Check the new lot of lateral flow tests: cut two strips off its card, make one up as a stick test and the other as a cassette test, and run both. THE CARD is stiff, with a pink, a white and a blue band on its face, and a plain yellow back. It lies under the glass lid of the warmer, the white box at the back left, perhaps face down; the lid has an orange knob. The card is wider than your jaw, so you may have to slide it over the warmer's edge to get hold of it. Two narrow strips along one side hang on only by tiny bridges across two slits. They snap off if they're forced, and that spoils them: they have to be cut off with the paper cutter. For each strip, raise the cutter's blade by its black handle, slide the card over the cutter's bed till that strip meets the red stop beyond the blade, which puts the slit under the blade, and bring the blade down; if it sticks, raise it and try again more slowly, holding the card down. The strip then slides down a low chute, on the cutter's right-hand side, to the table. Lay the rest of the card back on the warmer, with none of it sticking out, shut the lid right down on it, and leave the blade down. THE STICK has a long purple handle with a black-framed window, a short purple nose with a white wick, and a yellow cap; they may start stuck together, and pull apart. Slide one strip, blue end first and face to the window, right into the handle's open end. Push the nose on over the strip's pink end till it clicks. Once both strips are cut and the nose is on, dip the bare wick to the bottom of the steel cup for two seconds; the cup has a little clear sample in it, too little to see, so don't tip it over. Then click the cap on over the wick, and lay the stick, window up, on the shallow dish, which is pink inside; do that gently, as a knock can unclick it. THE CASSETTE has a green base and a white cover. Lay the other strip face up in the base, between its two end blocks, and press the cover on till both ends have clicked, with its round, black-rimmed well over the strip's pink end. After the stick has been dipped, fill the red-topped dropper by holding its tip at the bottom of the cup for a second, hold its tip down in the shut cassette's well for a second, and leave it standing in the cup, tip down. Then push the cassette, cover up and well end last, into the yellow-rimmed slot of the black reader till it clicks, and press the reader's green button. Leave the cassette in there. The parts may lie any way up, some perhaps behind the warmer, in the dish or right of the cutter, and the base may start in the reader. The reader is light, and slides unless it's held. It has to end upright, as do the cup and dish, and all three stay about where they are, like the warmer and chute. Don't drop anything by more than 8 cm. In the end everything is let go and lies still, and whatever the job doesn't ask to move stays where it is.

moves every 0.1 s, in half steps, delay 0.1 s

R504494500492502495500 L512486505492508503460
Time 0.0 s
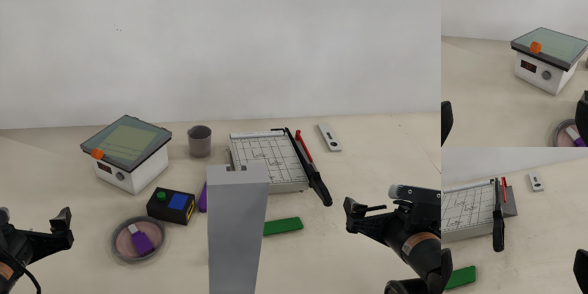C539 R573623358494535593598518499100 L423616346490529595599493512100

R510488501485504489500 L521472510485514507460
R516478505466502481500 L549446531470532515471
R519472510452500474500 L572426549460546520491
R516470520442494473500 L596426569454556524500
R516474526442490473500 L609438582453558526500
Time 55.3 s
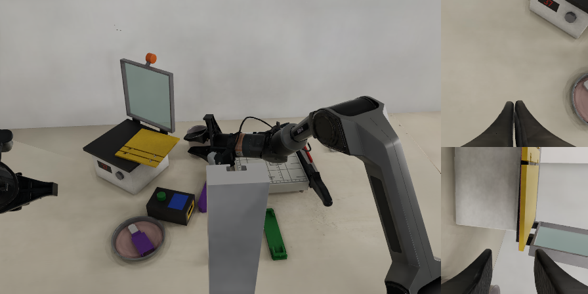C539 R480635423410523537479403509033 L415613354493581559599501511000

R504502498 L503508492494498495500
R504502498 L503508492494498495500
R504502498 L503508492494498495500
R504502498 L503508492
R504504498 L503508492
R502504498 L503508492
R502504498 L503508492
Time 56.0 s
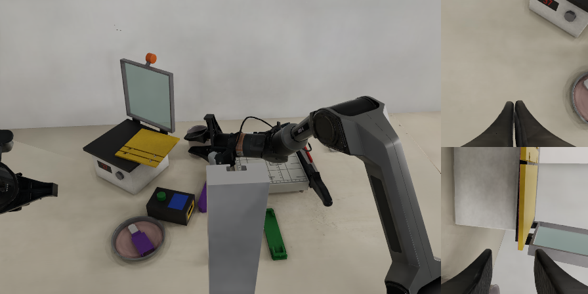C539 R481635423409522536480403509033 L415613354493581558599502510000

R502504498 L503508492
L503506494
L500504496
R500504498 L500504498
hold
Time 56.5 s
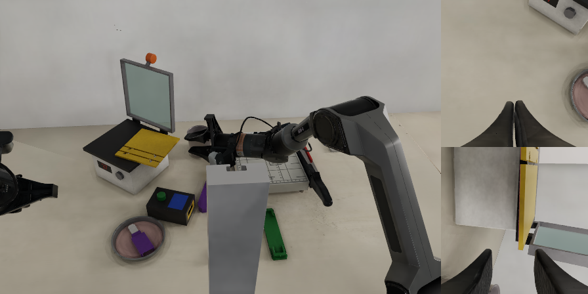C539 R481635423409522536480402509033 L415614353493582557599501510000

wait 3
R494502501
R486502505
R471500509
R459500512
R453502512
R455502512
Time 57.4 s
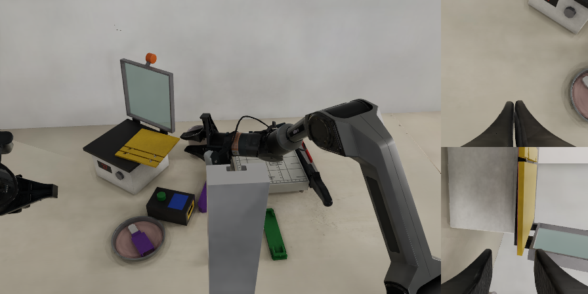C539 R477635425409521536480402509033 L415614353494582557599500510000

R463502513
R469500513
R477500510
R483500507
R490502503
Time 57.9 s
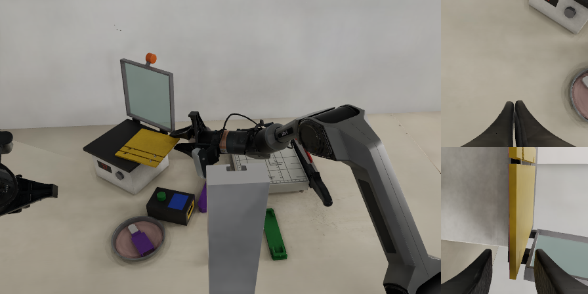C539 R471636427409521536481402509033 L415614353494582557599500511000

R494502501
R494502499
R494500499
R494500499
R496500500
R496500500
R496500500
R496500500
R496500500
R496500500
hold
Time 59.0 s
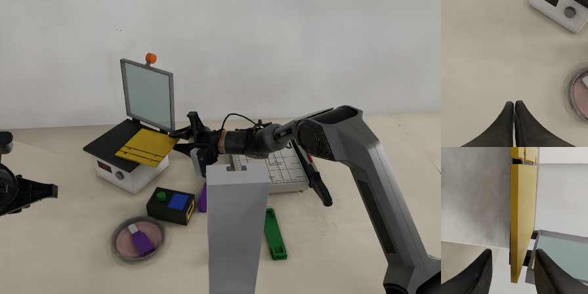C539 R470636427409522536480403510033 L415614353494582557599500511000

hold
hold
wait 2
R498490502500502500487
R498482502500502500487
R496470502500500500493
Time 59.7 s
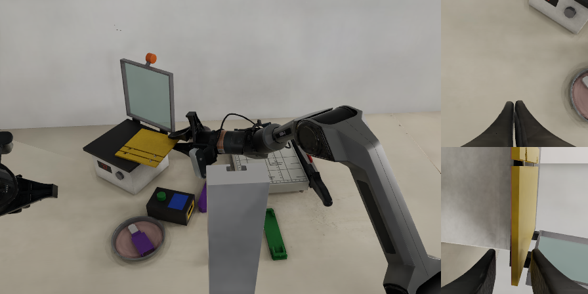C539 R470636427410523536479403510024 L415614353494582557599500511000

R496456502
R496458502
R498466500
R498476500
R498482500
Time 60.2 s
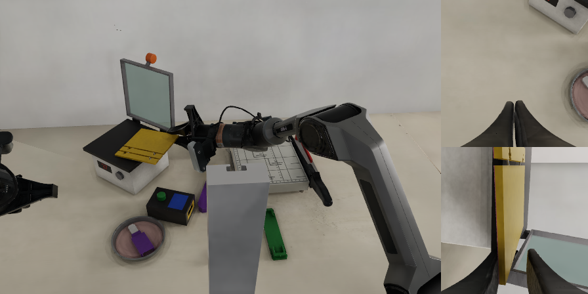C539 R469632427410524536479403510021 L415614353494582557599500511000

R498484500
R498486500
R498486500
R498486500
R498486500
R498486498
R498486498
R500490500
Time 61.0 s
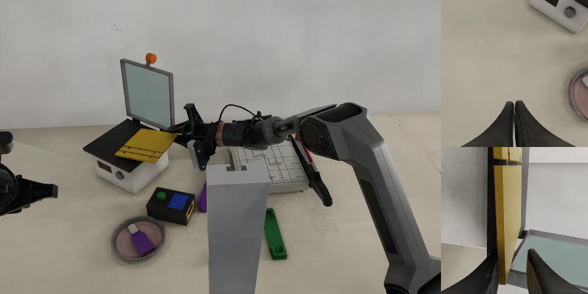C539 R469631427410523536479403510021 L415614353494582557599500511000

R500494500
R500496500
R500496500
R500496500
R500496500
R500496500
R500496500
R500496500
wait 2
R500498500500500500494
R500500500500500500494
R500500500500500500490
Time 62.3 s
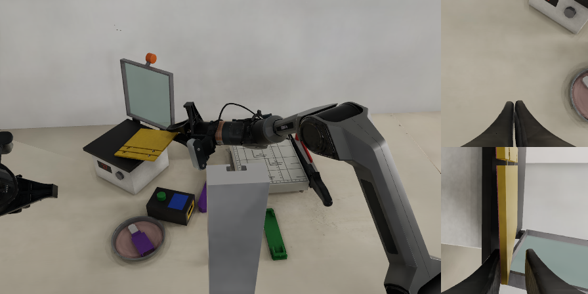C539 R469630427410523536479403510017 L415614353494582557599500511000

R500500500500500500491
R500500500500500500494
R500500500500500500495
R502504498
R502504500
